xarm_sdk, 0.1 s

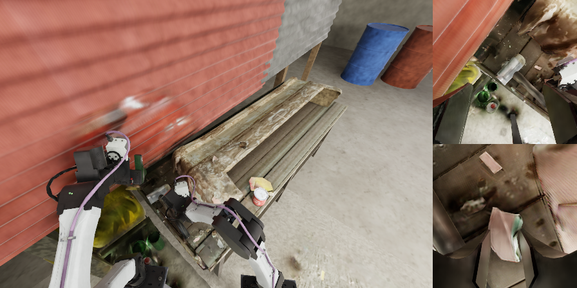R 282 129 19, 59 22 -78, 35 -94 1, 36. L 278 291 323, 85 -1 -53, -2 -100 0, 87. Camera -86 -47 869, 70 5 -71, 8 -100 1
right.set_servo_cartesian([281.5, 128.7, 18.7, 179.6, -39.1, 20.7])
right.set_gripper_position(349)
left.set_servo_cartesian([277.7, 290.6, 323.2, 179.9, -57.9, -0.9])
left.set_gripper_position(849)

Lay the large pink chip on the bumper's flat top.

right.set_servo_cartesian([281.6, 129.0, 44.3, 180.3, -39.6, 20.0])
right.set_gripper_position(172)
left.set_servo_cartesian([277.7, 290.6, 323.4, 179.9, -57.9, -0.9])
left.set_gripper_position(850)
